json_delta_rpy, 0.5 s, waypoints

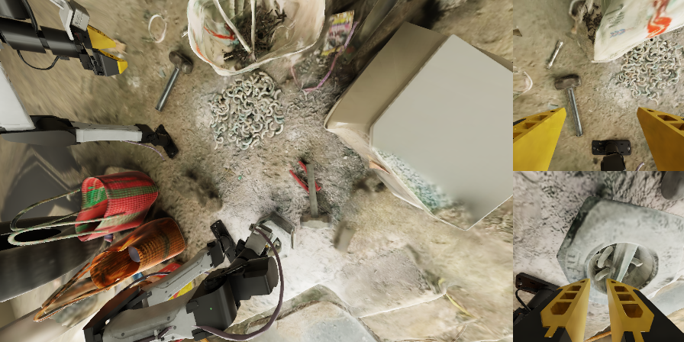R 202 -377 94, -2 0 -100, 52 -85 -1, 21. L 274 356 304, 49 1 -87, -1 -100 -1, 94. Camera 502 -281 573, -30 22 -93, 73 -58 -37

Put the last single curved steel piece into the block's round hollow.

{"right": {"position": {"x": 9.3, "y": -20.8, "z": 85.4}, "rotation": {"roll": 5.1, "pitch": -9.1, "yaw": -0.9}, "grip": 0.66}, "left": {"position": {"x": 0.2, "y": -0.1, "z": 0.2}, "rotation": {"roll": 0.0, "pitch": -0.1, "yaw": -0.1}}}
